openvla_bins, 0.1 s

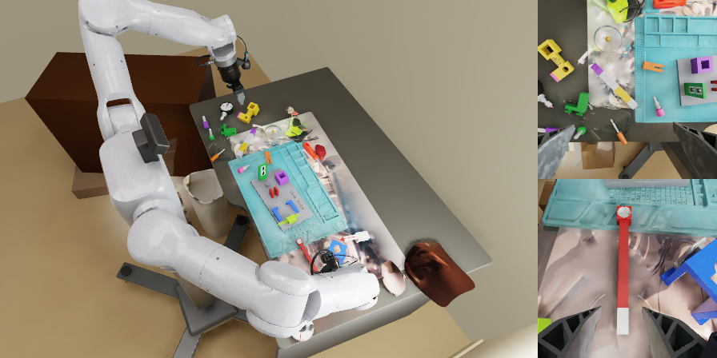R 167 298 1087, -22 10 97, 90 -37 24, 33. L -119 -300 1205, 15 53 83, 40 74 -54, 83. Camera 1118, 0 -57 -82

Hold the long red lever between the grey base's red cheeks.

128 128 128 128 128 128 100 128 128 128 128 128 128 255
